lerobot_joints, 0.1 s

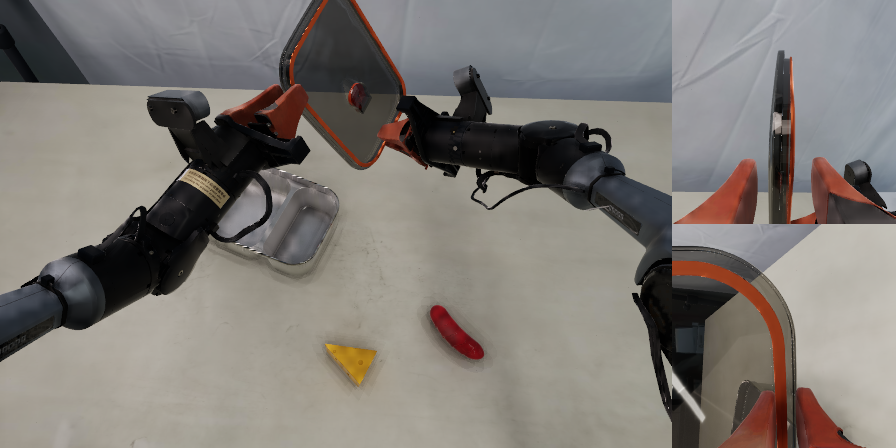R joints 11 123 -84 86 40 -37, 508 -57 149, 49 73 -47, 1 -54 -84, 11. L joints -26 96 -48 6 -46 -33, 433 77 289, 87 -49 8, -47 -76 45, 30. Camera 64 2 648, 50 2 -86, 5 -100 0
{"right_j1.pos": 10.8, "right_j2.pos": 123.1, "right_j3.pos": -84.1, "right_j4.pos": 86.3, "right_j5.pos": 40.0, "right_j6.pos": -36.8, "right_grip.pos": 11, "left_j1.pos": -26.4, "left_j2.pos": 95.7, "left_j3.pos": -48.3, "left_j4.pos": 5.7, "left_j5.pos": -46.2, "left_j6.pos": -33.0, "left_grip.pos": 30}

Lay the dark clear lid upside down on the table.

{"right_j1.pos": 10.7, "right_j2.pos": 122.9, "right_j3.pos": -84.0, "right_j4.pos": 86.1, "right_j5.pos": 39.7, "right_j6.pos": -36.8, "right_grip.pos": 0, "left_j1.pos": -25.8, "left_j2.pos": 95.8, "left_j3.pos": -48.1, "left_j4.pos": 5.9, "left_j5.pos": -45.9, "left_j6.pos": -31.7, "left_grip.pos": 30}
